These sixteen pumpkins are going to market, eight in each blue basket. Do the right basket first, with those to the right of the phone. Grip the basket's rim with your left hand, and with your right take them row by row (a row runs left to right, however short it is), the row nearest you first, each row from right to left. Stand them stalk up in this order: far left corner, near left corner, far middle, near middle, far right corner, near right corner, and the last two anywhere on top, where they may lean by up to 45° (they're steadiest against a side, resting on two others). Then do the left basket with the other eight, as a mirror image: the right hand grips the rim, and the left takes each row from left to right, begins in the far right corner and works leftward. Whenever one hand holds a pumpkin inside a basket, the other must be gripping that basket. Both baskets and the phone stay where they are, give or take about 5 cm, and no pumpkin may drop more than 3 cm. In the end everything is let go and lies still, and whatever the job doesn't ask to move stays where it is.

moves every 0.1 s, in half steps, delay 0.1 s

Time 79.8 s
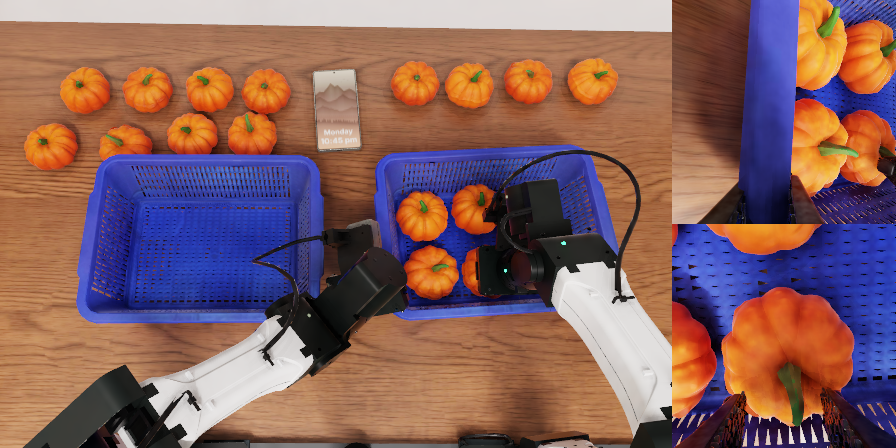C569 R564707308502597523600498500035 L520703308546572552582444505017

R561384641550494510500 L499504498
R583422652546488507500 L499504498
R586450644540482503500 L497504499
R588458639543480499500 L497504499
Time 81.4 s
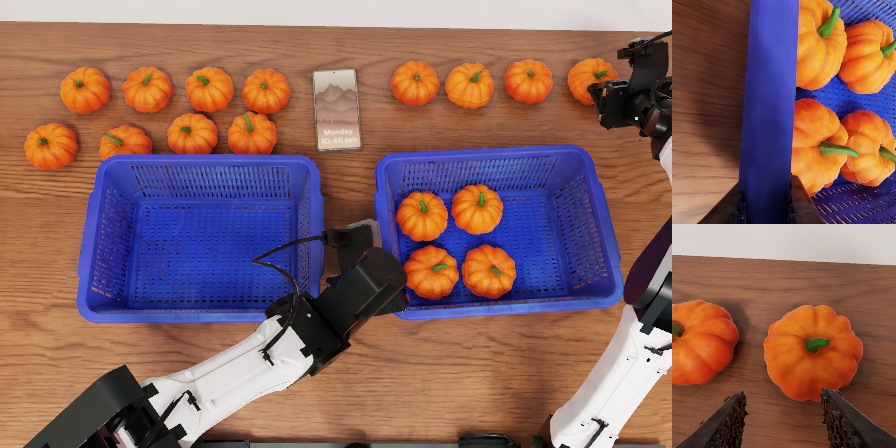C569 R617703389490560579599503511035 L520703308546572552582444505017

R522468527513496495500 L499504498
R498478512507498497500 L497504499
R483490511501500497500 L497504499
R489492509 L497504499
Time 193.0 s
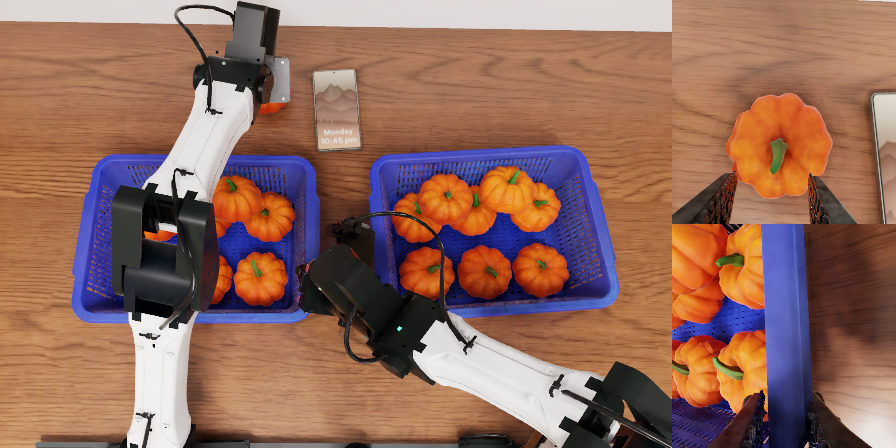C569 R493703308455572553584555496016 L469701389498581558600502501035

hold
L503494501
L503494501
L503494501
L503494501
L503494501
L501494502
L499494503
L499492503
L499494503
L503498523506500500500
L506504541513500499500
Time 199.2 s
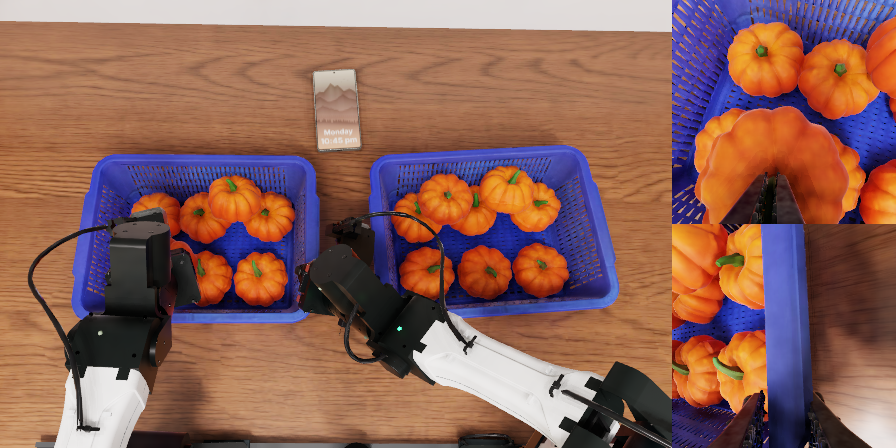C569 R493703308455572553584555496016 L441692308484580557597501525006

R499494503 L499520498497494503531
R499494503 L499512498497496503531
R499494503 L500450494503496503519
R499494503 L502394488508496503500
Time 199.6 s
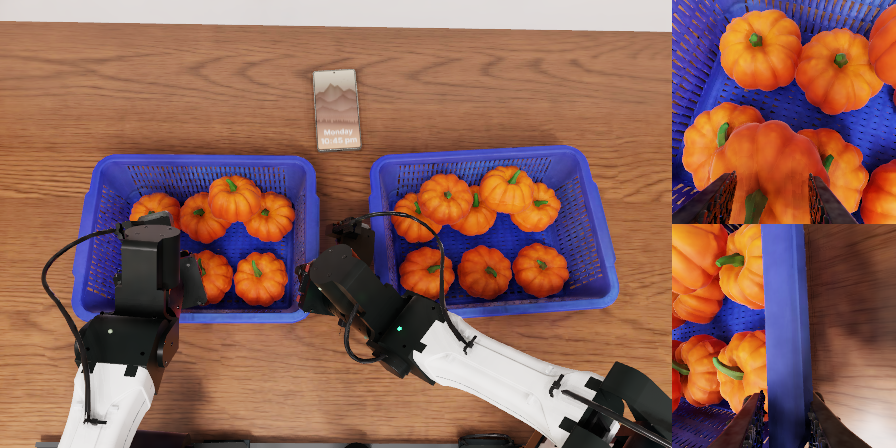C569 R493703308455572553584555496016 L441694307483582555596502526036

R499494503501500502540 L515354509497508497522
R499494503501500502540 L527342534485522491522
R495490504503500503529 L547380545469538483540
R482466514508500510500 L563414547462550477532
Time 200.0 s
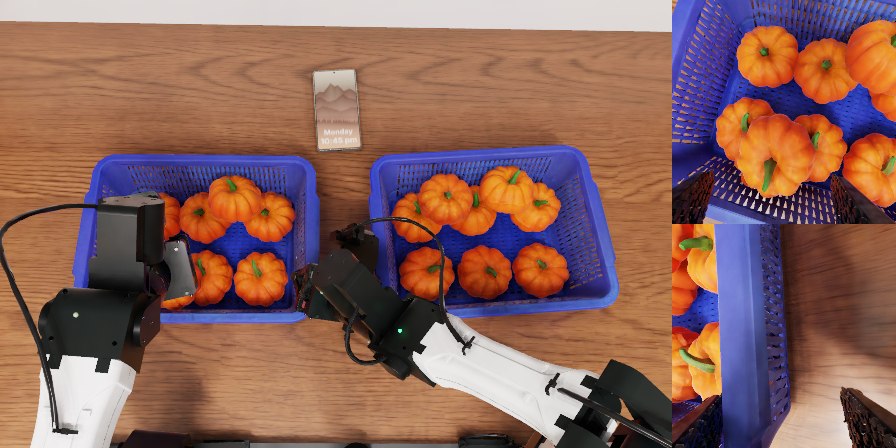C569 R496707306459576550586551494056 L442674306486587547598504521065

R474434520512500514500 L554448536477540481516
R469406524514500518500 L537470526495526487500
R475372519515500520500 L519494509501512493500
R480342515516500522500 L511508511500506496500
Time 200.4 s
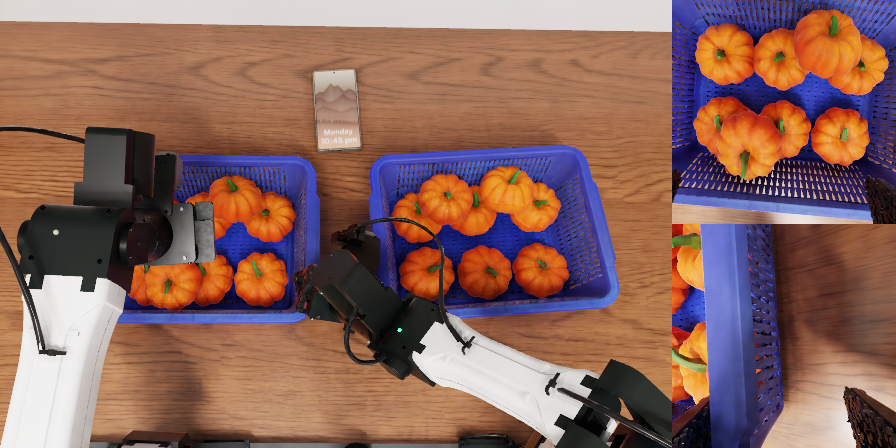C569 R498707305462579548588547492058 L448668311501593535600497504089

R479308513520500526500 L506508508
R476290515522498527500 L503510503
R510296524519496520500 L503510501
R544308533517492510500 L503508501
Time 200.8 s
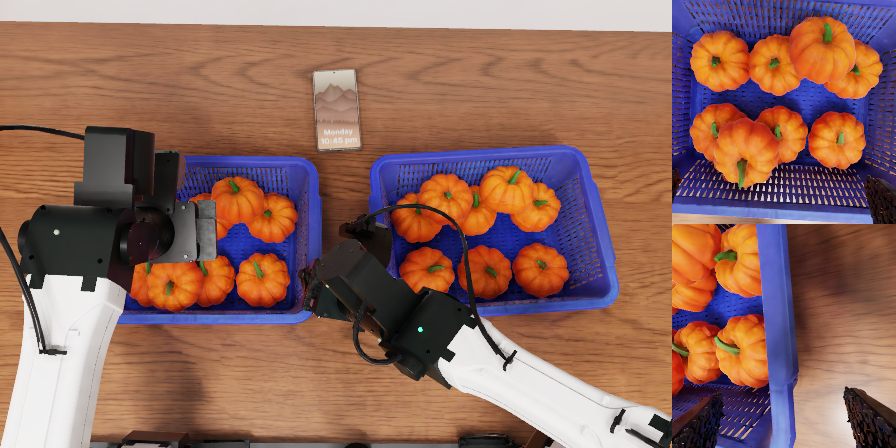C569 R501692303463580548588546492058 L449667312502593537600497503089

R581342538516486498511 L503508501
R599370534517480489511 L503508501
R608392531515474483512 L503508501
R611400532516470480507 L503508501
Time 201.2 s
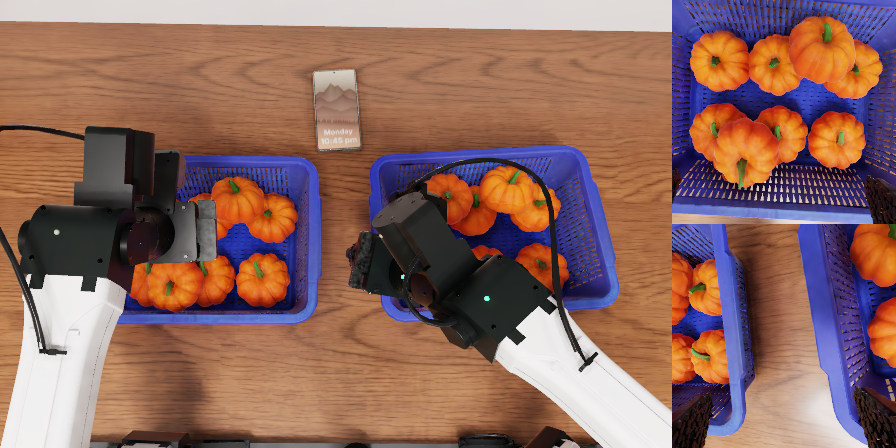C569 R521679306476587543594531490071 L449668312502593537600496503089

R609412539512466478510 L503508501
R611426542511464474508 L503508501
R608430546512466471509 L503508501
R606436547511468469506 L501506502
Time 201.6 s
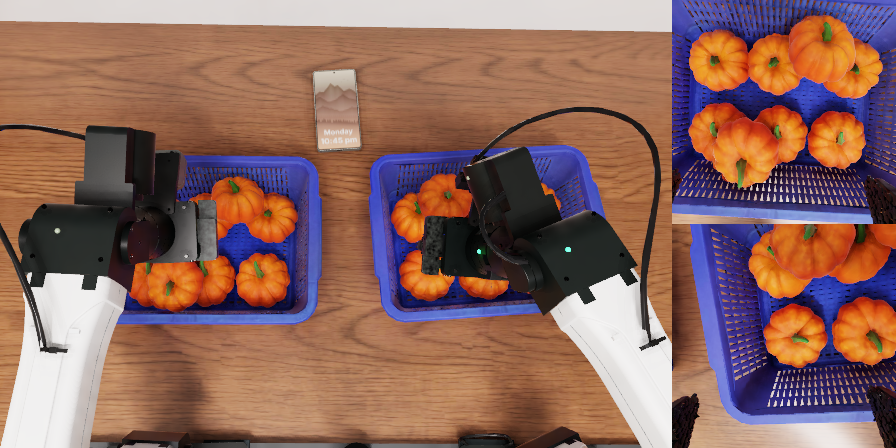C569 R546675309491594534599511496084 L449668312503593536600496502089

R563438541518474482500
R524440537523480493500
R488456529522486501500
R470468528520492507500
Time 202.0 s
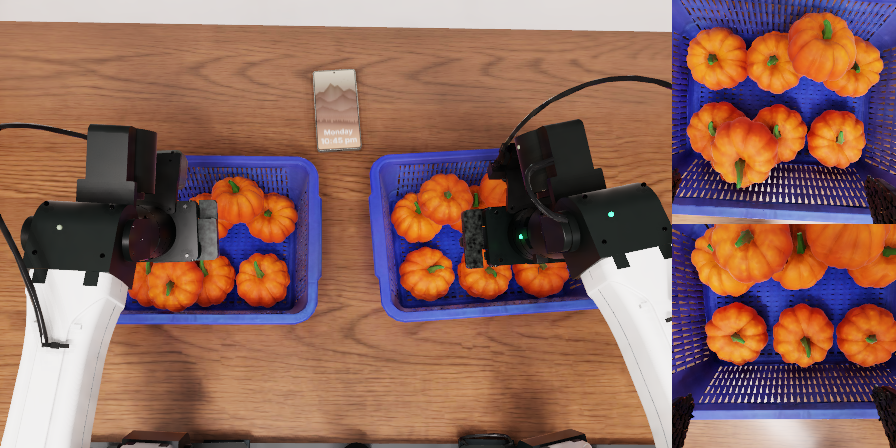C569 R557673311499595530600499507088 L449669312503593535600496502089

R472468527518496508500
R476470521516498508500
R484470520516500506500
R486470519516500506500
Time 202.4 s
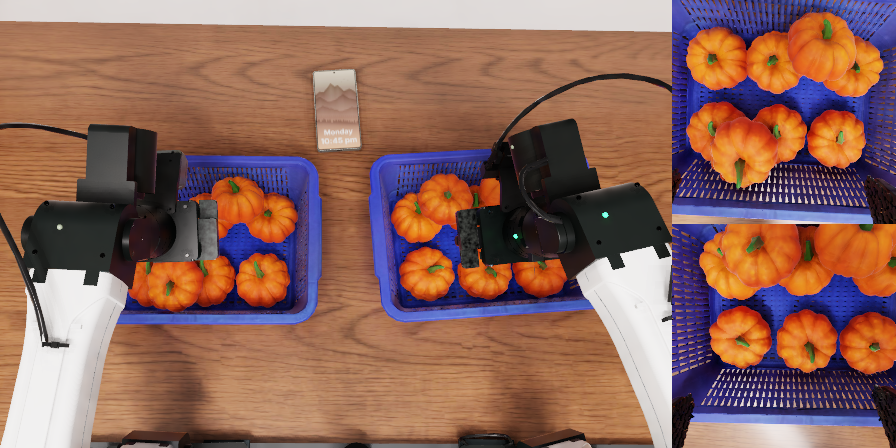C569 R556673312498595532600499509088 L449669312503593535600496502089

R486468519516500506500
R486468519516500508500
R484468520516500508500
R484468520516500508500
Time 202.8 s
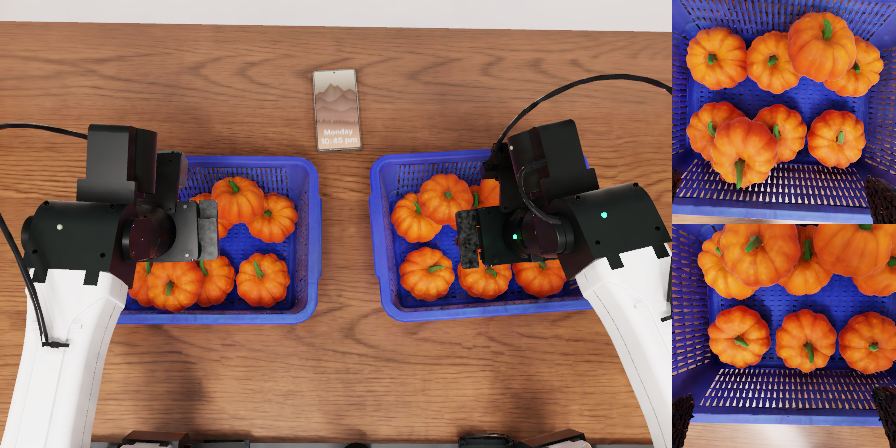C569 R556673312499595532600498509088 L449669312503594535600496502089

R484466520516500508500
R484466520516500508500
R484466520516500508500
R484466520516500508500
R484466520516500508500
R488468514512500508500
R491470510511500506500
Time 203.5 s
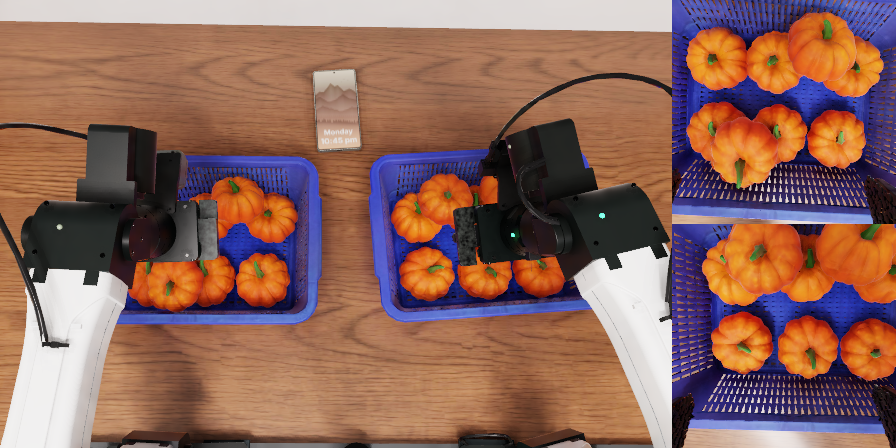C569 R555673313498594534600499510088 L449669312503593535600496502089

R493470509511500506500
R493470509511502506500
R493472509511500506500
R493470509511500506500
R492472508509500505500
R494472507509500505500
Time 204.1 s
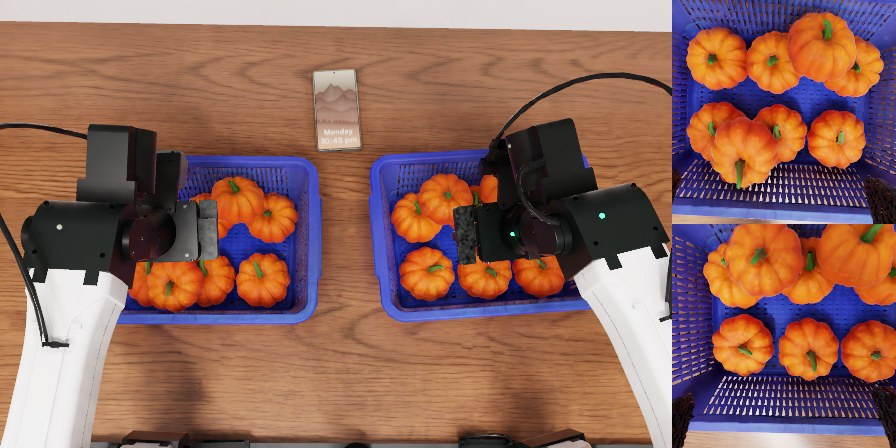C569 R555673313498594534600499509088 L449669312503593535600496502089

R494472507509500505500
R494472507509500505500
R494472507509500505500
R494472507509500505500
R494472507509500505500
R495476504509500505500
R494484502506500504500
R496492502
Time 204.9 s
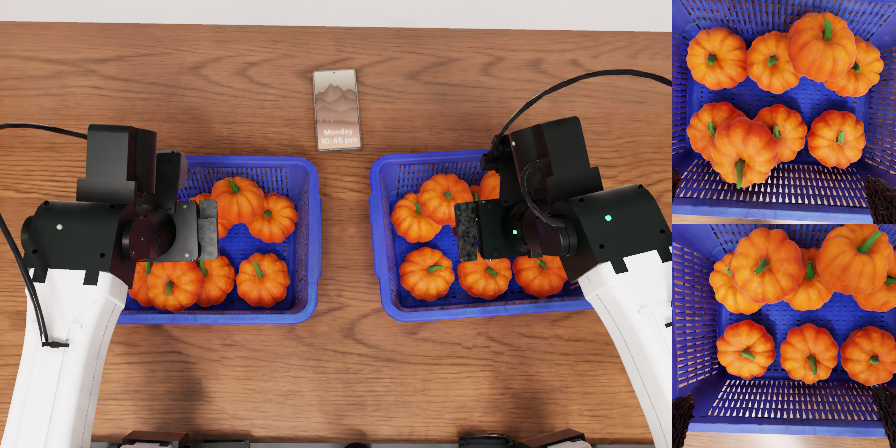C569 R555670314497593538600500509088 L449669312503593535600496502089

R496496502
R496496502
R496496502
R496496502
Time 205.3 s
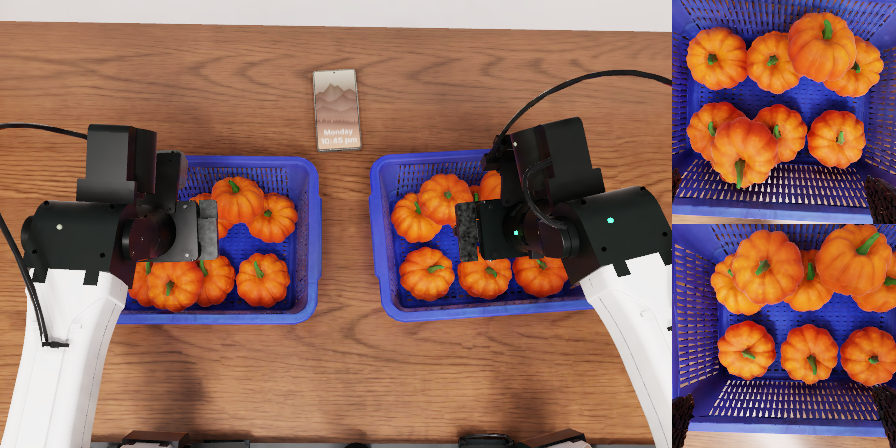C569 R555670314497593538600500509088 L449669312503593535600496502089

R496496502
R496496502
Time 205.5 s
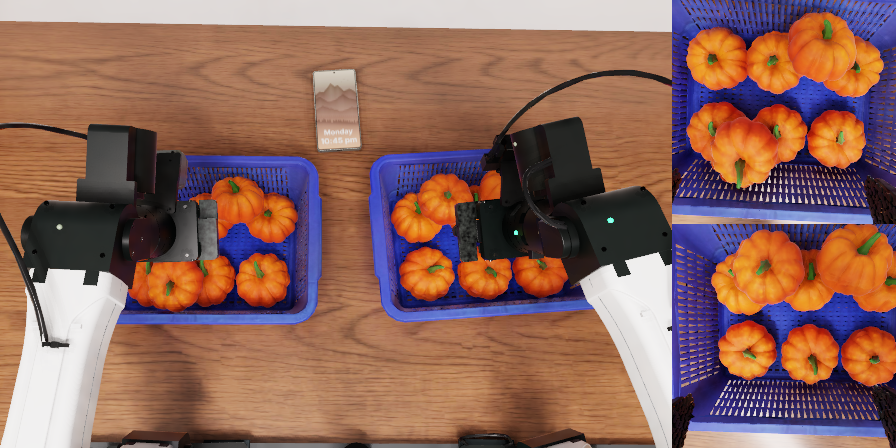C569 R555670314497593538600500509088 L449669312503593535600496502089

done
